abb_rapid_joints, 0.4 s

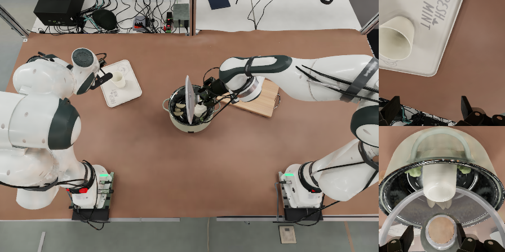R joints 42 11 7 -129 79 154 68, 379 -21 186, 0 67 -74, -100 0 1, 67. L joints 81 -25 -87 -150 15 173 115, 544 545 188, 44 37 -82, -64 76 0, 89. Camera -89 25 1037, 35 1 -94, 0 -100 -1
T_ROB_R: MoveAbsJ [41.8,11.2,7.3,-128.9,79.1,154.2,68.5], vmax, fine, tool0;
T_ROB_R: g_MoveTo 66.6;
T_ROB_L: MoveAbsJ [81.3,-24.9,-86.6,-149.9,14.7,172.6,115.2], vmax, fine, tool0;
T_ROB_L: g_MoveTo 89.2;

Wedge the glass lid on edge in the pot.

T_ROB_R: MoveAbsJ [38.0,-4.4,4.1,-140.2,69.9,147.7,73.9], vmax, fine, tool0;
T_ROB_R: g_MoveTo 65.8;
T_ROB_L: g_MoveTo 88.9;
